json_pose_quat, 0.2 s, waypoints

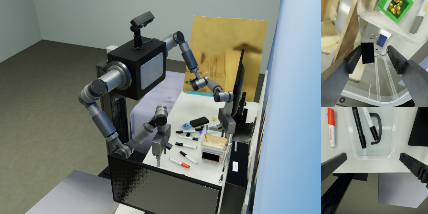R 381 -236 179, 1 0 -100, 21 -98 0, 91. L 555 211 75, 0 0 -100, -68 73 0, 43. Base. Camera 981 -1209 1285, -44 70 -56, 85 53 0
{"right": {"position": [0.381, -0.236, 0.179], "rotation": [0.000, 0.994, 0.106, 0.003], "gripper": 0.091}, "left": {"position": [0.555, 0.211, 0.075], "rotation": [0.002, -0.367, 0.930, 0.001], "gripper": 0.043}, "base": [0.000, 0.000, 0.000]}

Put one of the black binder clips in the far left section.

{"right": {"position": [0.381, -0.237, 0.179], "gripper": 0.092}, "left": {"position": [0.555, 0.210, 0.072], "gripper": 0.000}}
